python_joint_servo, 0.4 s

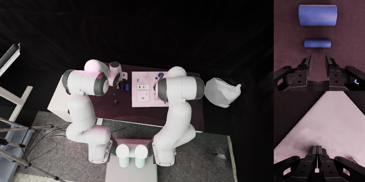R joints 23 17 -25 -149 26 163 63, 424 -303 26, 0 0 -100, -72 69 0, 1. L joints -5 21 -6 -136 6 156 26, 496 149 43, 1 0 -100, -100 -6 -1, 24. Camera -163 -20 1209, 47 0 -88, 3 -100 2
right.servo_j([0.401, 0.303, -0.436, -2.604, 0.455, 2.853, 1.099])
right.gripper.move(0.001)
left.servo_j([-0.094, 0.360, -0.097, -2.372, 0.096, 2.731, 0.452])
left.gripper.move(0.024)

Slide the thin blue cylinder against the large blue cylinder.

right.servo_j([0.404, 0.304, -0.436, -2.612, 0.454, 2.860, 1.100])
right.gripper.move(0.000)
left.servo_j([-0.110, 0.404, -0.091, -2.360, 0.108, 2.763, 0.431])
